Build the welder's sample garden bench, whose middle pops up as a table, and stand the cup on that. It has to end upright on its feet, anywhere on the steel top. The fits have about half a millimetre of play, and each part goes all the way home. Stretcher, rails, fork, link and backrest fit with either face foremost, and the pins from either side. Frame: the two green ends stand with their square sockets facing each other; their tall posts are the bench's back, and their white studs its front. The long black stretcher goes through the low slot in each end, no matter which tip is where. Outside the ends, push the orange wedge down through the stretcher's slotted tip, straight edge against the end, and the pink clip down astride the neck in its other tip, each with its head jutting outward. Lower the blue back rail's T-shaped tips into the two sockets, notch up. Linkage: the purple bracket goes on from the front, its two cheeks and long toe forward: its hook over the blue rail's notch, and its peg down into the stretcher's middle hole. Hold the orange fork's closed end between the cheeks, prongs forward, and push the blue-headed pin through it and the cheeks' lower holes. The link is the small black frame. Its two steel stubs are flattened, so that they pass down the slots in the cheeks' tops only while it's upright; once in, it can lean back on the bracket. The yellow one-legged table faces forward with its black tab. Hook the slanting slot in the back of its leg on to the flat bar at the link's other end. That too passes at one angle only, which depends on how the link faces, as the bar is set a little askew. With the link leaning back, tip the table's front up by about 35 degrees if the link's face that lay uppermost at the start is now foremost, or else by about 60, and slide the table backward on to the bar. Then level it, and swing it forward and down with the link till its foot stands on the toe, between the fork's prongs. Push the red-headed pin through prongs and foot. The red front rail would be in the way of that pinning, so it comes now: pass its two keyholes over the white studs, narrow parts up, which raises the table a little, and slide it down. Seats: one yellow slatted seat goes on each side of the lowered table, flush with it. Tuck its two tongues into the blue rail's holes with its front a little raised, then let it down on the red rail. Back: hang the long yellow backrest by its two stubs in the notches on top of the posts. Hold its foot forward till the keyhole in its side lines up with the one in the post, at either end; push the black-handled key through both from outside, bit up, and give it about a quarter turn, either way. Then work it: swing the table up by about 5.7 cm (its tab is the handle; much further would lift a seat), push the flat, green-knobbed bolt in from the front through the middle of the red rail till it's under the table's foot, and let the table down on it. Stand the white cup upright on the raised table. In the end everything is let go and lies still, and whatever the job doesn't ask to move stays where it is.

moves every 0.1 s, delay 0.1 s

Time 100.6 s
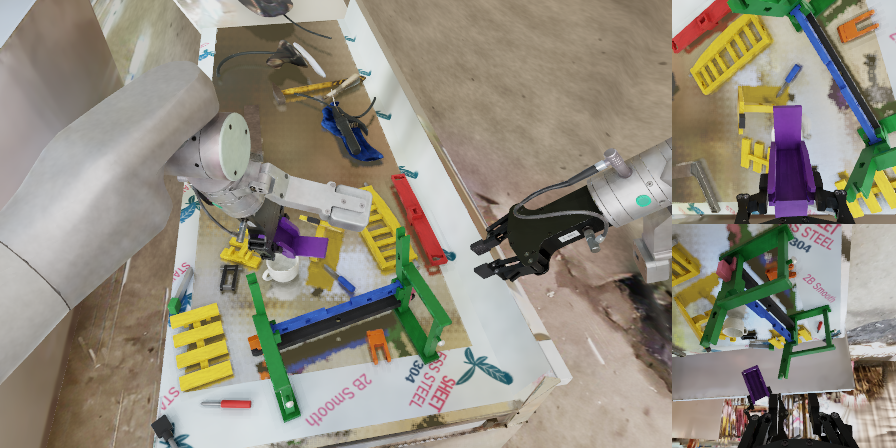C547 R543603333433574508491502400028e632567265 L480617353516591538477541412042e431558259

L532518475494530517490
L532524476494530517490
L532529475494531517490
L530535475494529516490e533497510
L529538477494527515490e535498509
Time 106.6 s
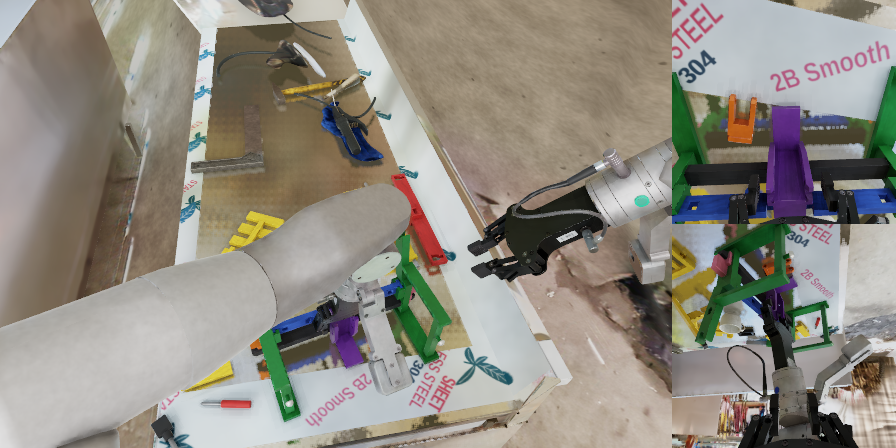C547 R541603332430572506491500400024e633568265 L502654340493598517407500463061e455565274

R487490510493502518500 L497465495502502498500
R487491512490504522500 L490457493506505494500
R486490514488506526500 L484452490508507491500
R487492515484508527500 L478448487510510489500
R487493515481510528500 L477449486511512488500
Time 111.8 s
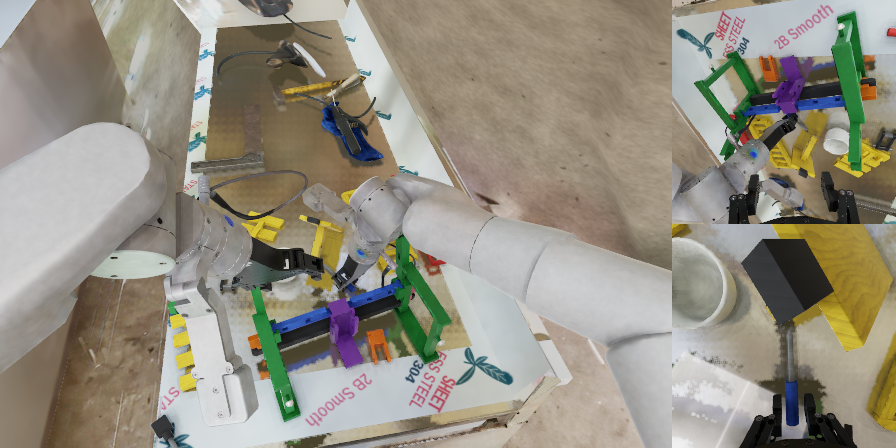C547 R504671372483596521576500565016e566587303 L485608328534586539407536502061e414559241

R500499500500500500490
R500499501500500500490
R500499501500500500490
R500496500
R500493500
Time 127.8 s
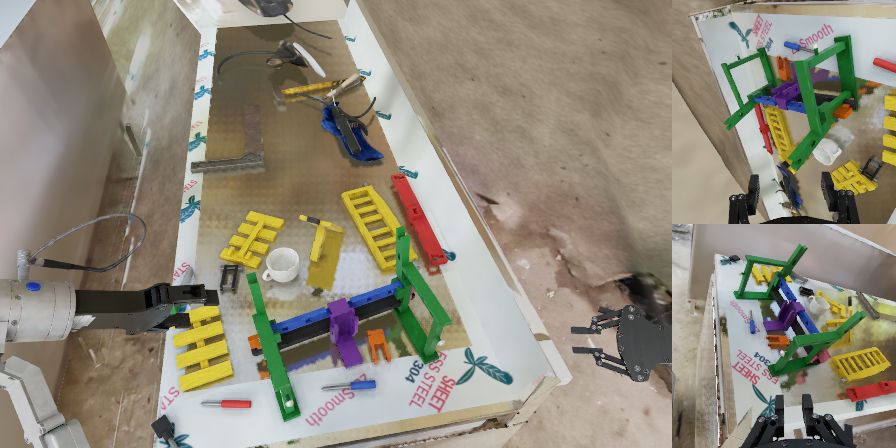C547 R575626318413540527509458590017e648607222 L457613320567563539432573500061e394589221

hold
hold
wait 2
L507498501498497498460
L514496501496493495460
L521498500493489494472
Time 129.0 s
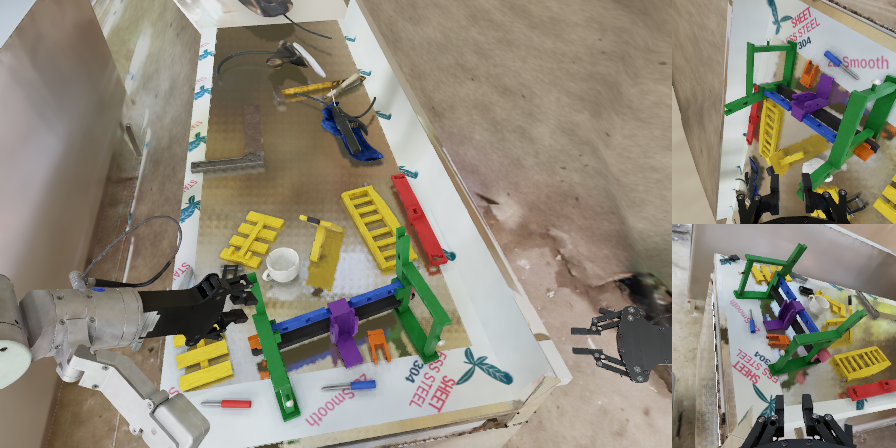C547 R576627318413540528509458590017e648607222 L473615322562563546452577459022e395585224

L541532496476479502500e518475540
L538536497475479505500e525476548
L538541495474480507500
L536542498475480509500
L533542499478482511500
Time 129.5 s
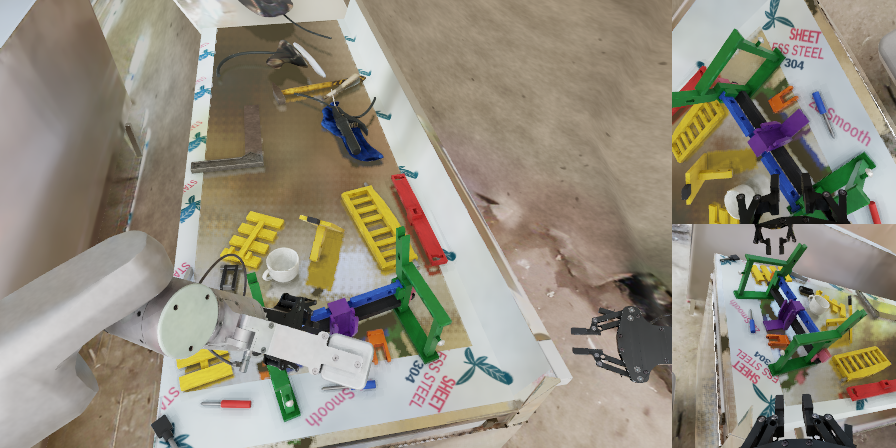C547 R576627318413540528509458590017e648607222 L492632320540585534477545414022e407573245

L530542500479484512500
L526539499482486512500e551503549
L524537499484488511500e549509542
L522532498487491508500
L517528498489492508500
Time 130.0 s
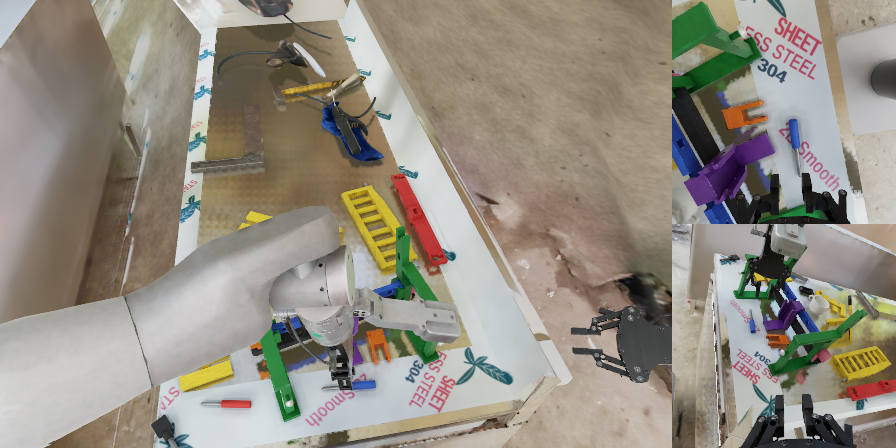C547 R576627318413540528509458590017e648607222 L505652320516598511497511401022e431570269

L512521498492494506500
L510517499494496505500
L505509500497497503500
L502503500
Le502495499
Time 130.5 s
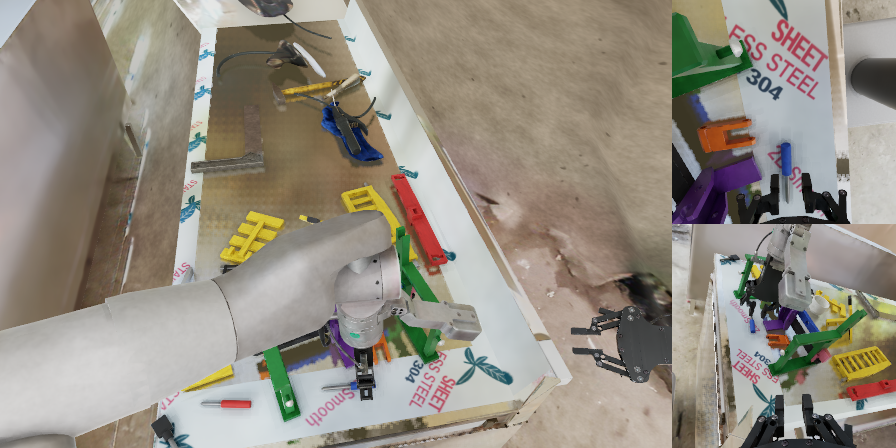C547 R576627318413540528509458590017e648607222 L510660319507600501505500400022e444573276

Le502495498
hold
hold
hold
hold
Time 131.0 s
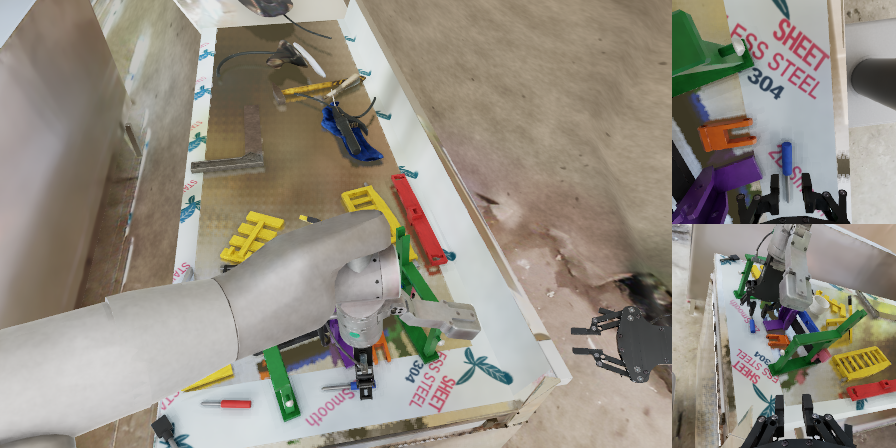C547 R576627318413540528509458590017e648607222 L510660319507600501506500400022e444572276

L500506500
L500511501
L500515499
L501515499
L501513499e505501502
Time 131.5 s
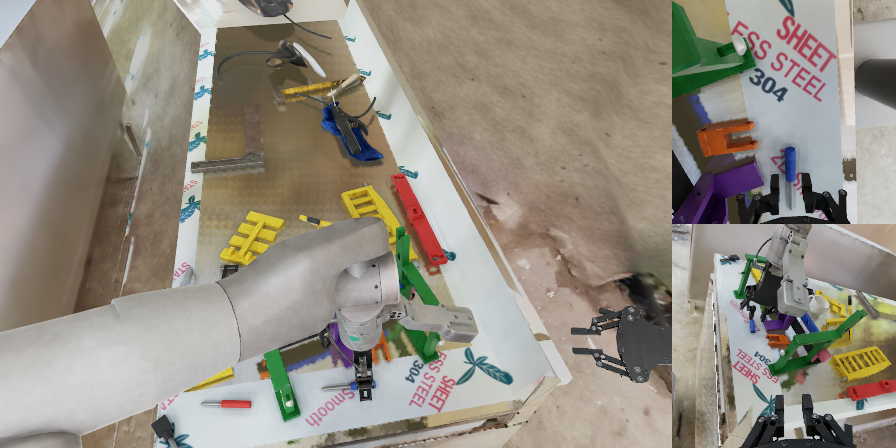C547 R576627318413540528509458590017e648607222 L510664320507600502506501400022e444574277

L501511499e505498501
L499509501
L500509500
L501510499
L501511499
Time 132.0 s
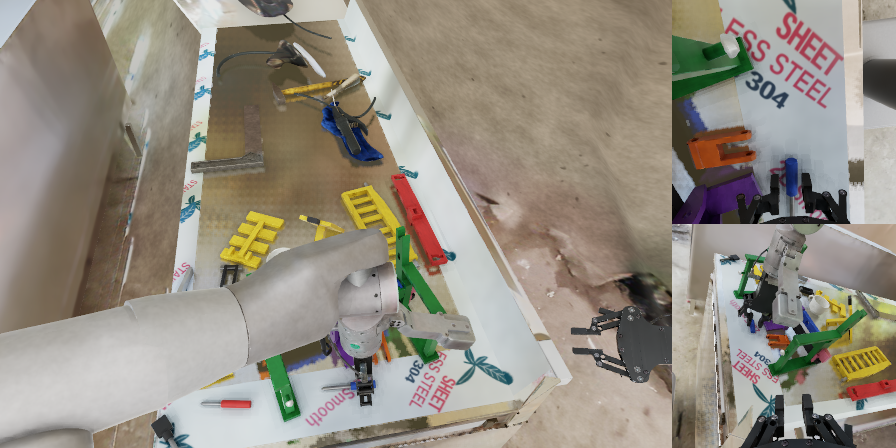C547 R576627318413540528509458590017e648607222 L510669320507600501506501400022e446575278

L500507499500500500478
L500503499500500500478e503496499
L500500498499500500489e503495499
L499500499499500500489
L500501499500500500489
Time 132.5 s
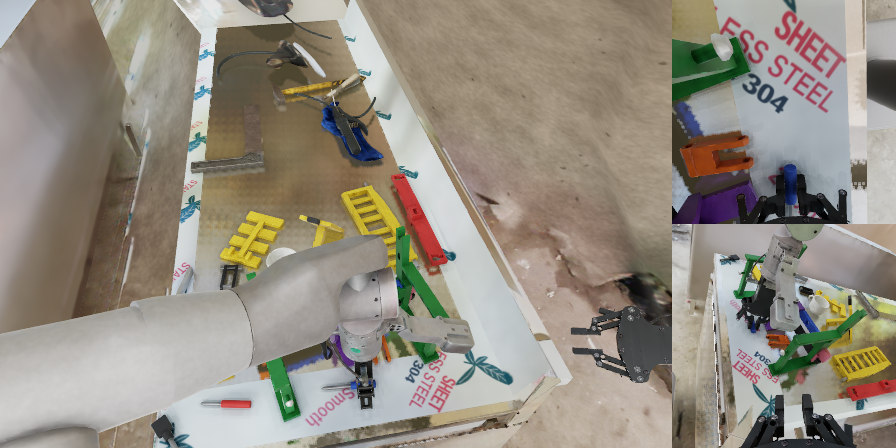C547 R576627318413540528509458590017e648607222 L510671320507600501506501400011e447576278

L500498500
L500496499
L500492499
L500490499
L500487500
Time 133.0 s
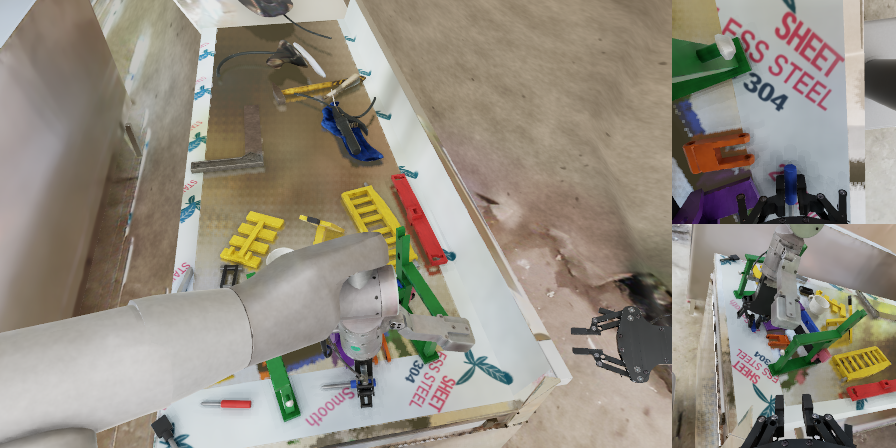C547 R576627318413540528509458590017e648607222 L510669320507600501506501400011e447575277

L500486500e504486494
L500491500e503489496
L499497501
hold
hold
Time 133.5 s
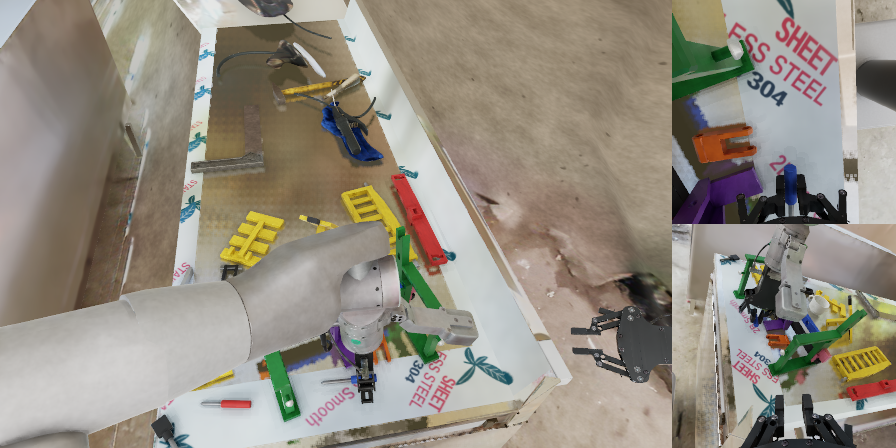C547 R576627318413540528509458590017e648607222 L510665320507600501506501400011e447570275

hold
L497494501502505500490
L495488502504509500490
L491479504506514501490
L488474505508518501490
L485466505511522502490
L483462505512526502490
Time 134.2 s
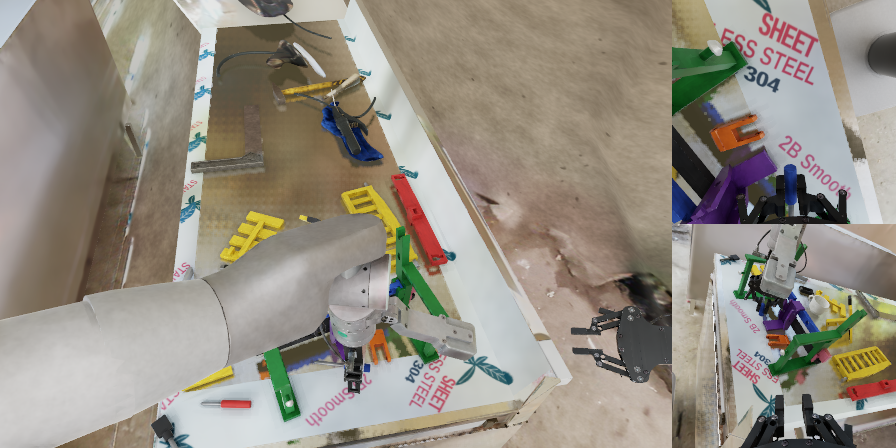C547 R576627318413540528509458590017e648607222 L507656322507599510481511403011e443564270

L481457505513530502490e472482472
L478454506514531502490e467486469
L480452505514532502490
L480451506515532502490
L481454506514530502490
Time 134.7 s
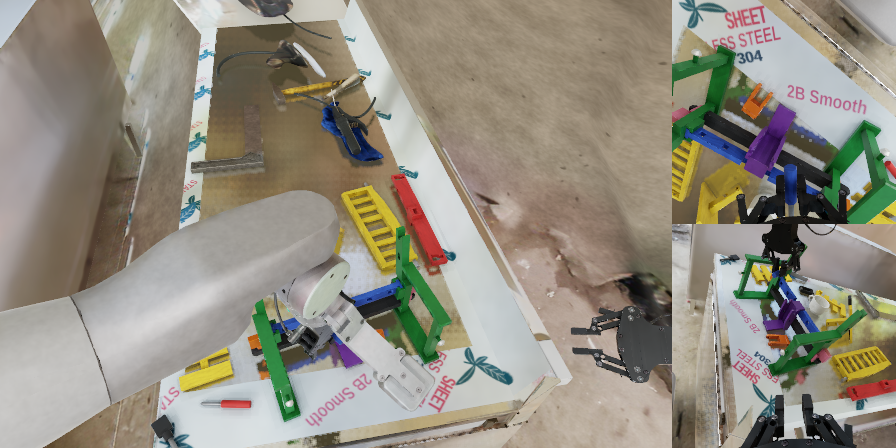C547 R576627318413540528509458590017e648607222 L497635325514595529430530435011e430556256

L483457505513529501490
L485462504512526501490
L486465505511522500490
L488470504509518500490
L489474504507515500490
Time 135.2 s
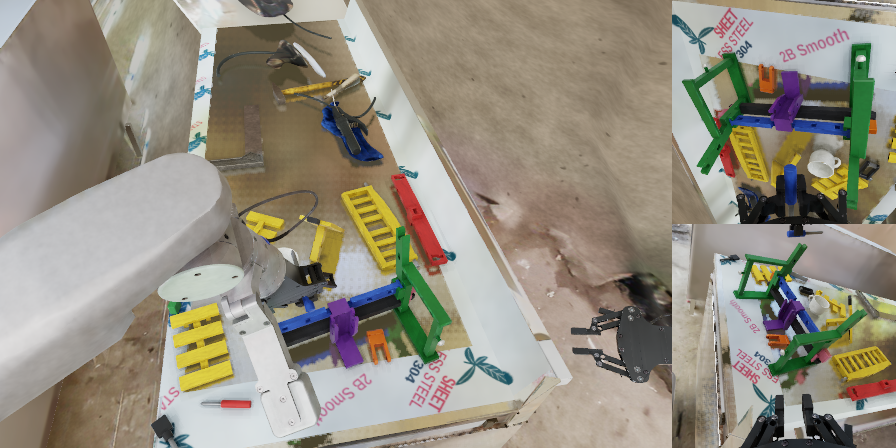C547 R576627318413540528509458590017e648607222 L489616327527588538408536483011e418558245

L492480503506512500490
L493484503505509500490
L496492501502505500490
L499497501
hold
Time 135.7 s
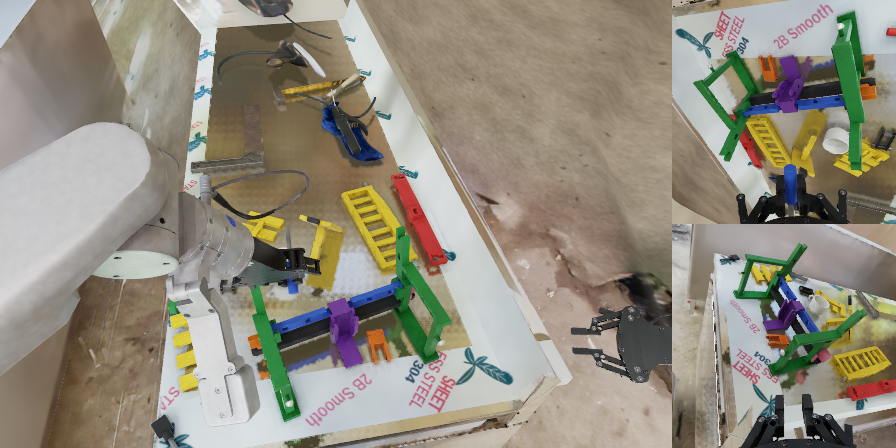C547 R576627318413540528509458590017e648607222 L486608328533586540406535502011e414560242

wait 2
R500493500
R500485500
R500480500
R499479500
R499480500
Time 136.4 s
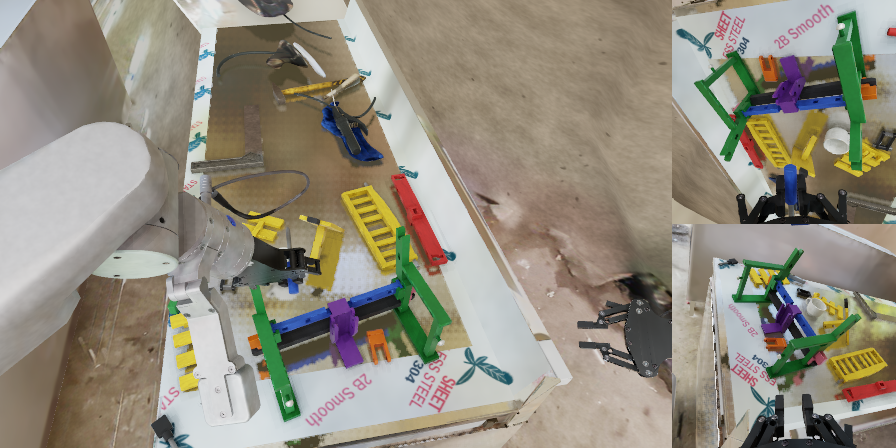C547 R576622318413540528510458590017e648607222 L486608328533586540406535502011e414560242

R499480500
R499476501
R499472501
R499471500
R500471500
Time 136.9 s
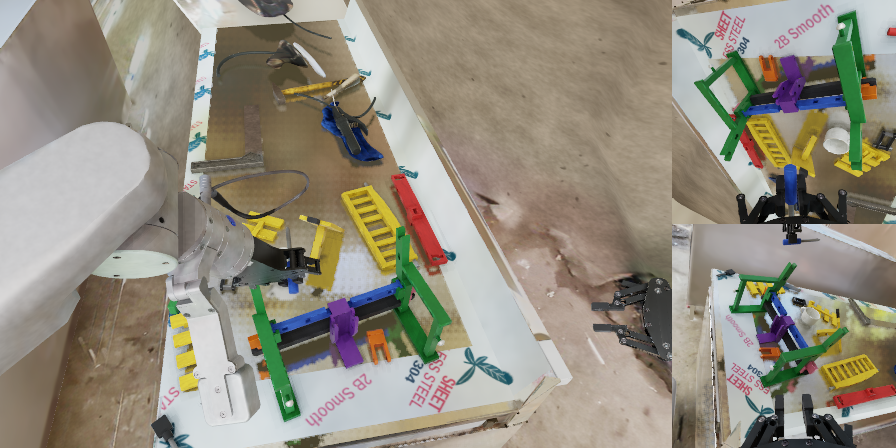C547 R576610318413540528509458590017e648606225 L486608328533586540407535502011e414560242

R500470501
R499470501e501491510
R499470500e501490510
R499474500
R499473500
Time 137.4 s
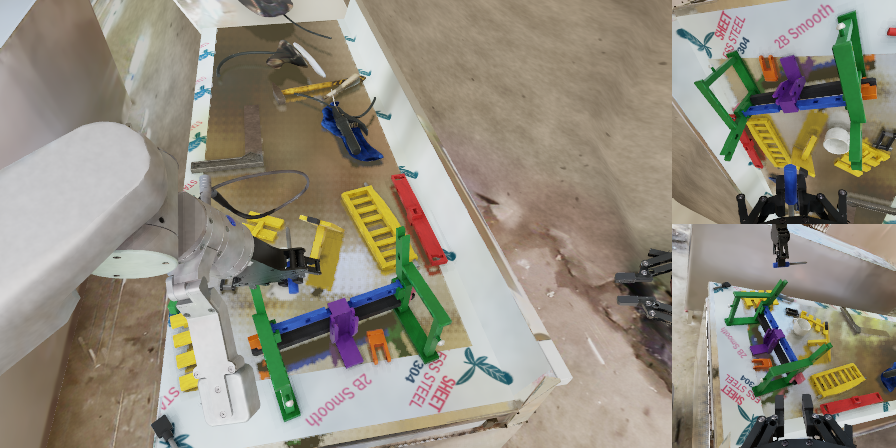C547 R576596318413540528510458590017e649604230 L486608328533586540407535502011e414560242

R499471500
R499470500
R499470500
R499481499
R498492499
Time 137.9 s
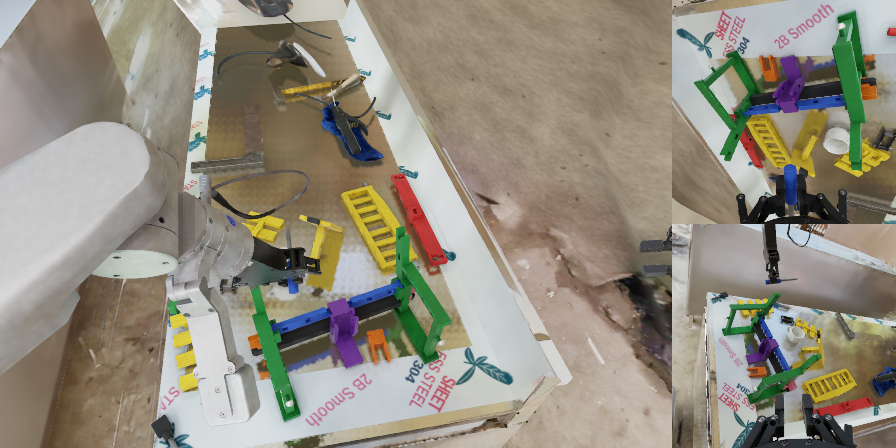C547 R576583318413540528510458590017e649601236 L486608328533586540407535502011e414560242

R499498499
hold
R499499500e500500501
R499501500e500501500
R500504500500500499500e500502500
R501506501e500503499
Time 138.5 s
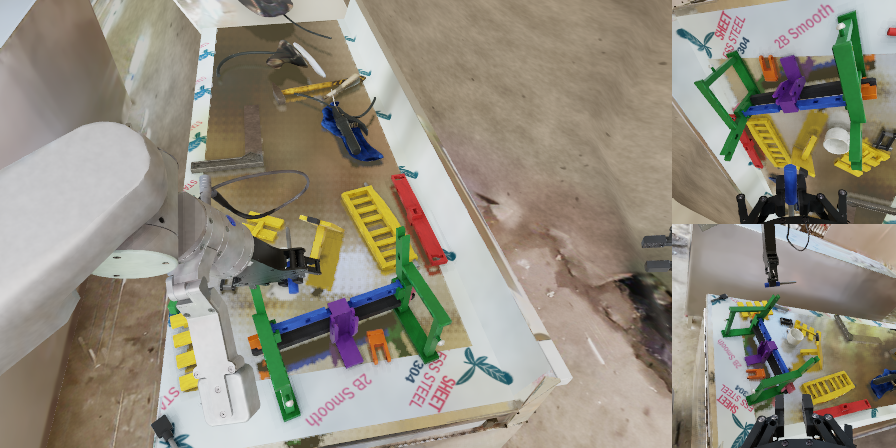C547 R576582318413540528509458590017e649601236 L486608328533586540407535502011e414560242

R500507501502500499500e500504499
R500510501502500498500e500505498
R500511501502499498500e500506499
R499512501502499498500e500507500
R499513501503499497500e499508500
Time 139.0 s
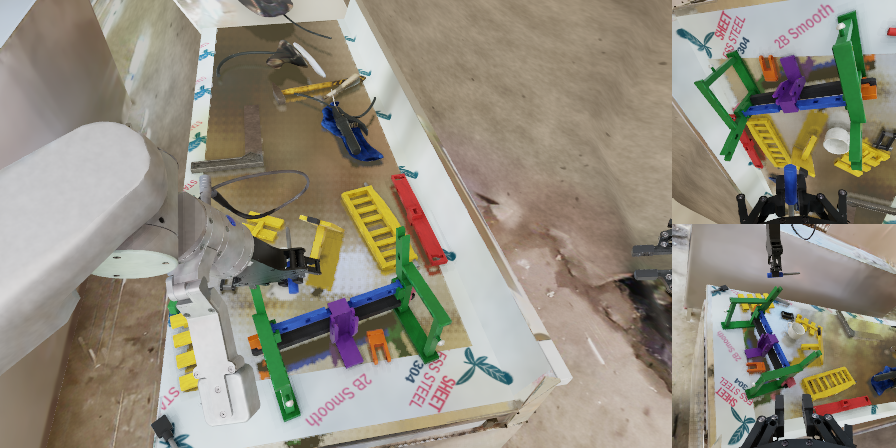C547 R576586319414542528508456589017e649603236 L486608328533586540407535502011e414560242

R497513501504499497500e499509500
R496514501503498498500e499510501
R494515501503497498500e499511502
R492515501504497497500e498512503
R490515500505496497500e498512504
